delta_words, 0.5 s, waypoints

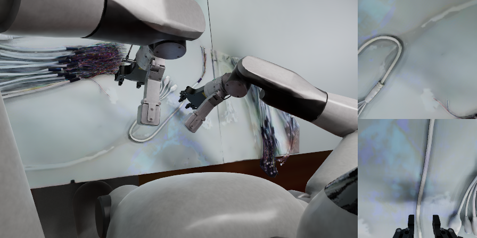R 410 653 193, -4 100 -3, -81 -1 58, 26. L 191 592 209, 4 100 -8, -100 5 1, 44. Camera 701, 50 85 17, 86 -51 0

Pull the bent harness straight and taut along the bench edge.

R right 100 down 5 away 108 tipaway 1 cw 8 open 1 L right 99 down 56 near 24 tipaway 1 cw 35 tipleft 2 close 1
